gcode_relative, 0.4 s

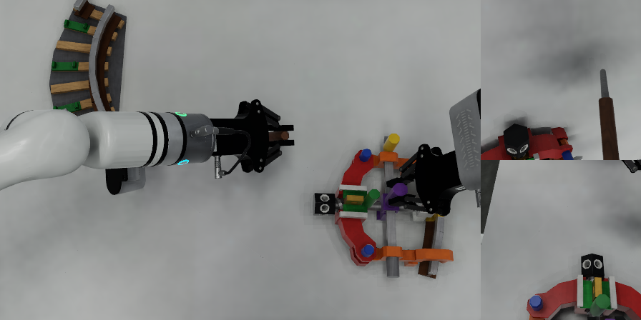R 326 -196 98, -1 52 -86, 100 1 0, 18. L 394 -44 129, 28 -74 -61, 93 4 37, 13. Camera 110 14 790, 35 0 -93, 0 -100 0

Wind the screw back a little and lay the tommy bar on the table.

T1 G91 G1 X0.0 Y0.0 Z0.0 A0.0 B0.0 C0.0 S0.0
T2 G91 G1 X-2.4 Y20.2 Z-10.5 A5.9 B-9.6 C-11.8 S0.0
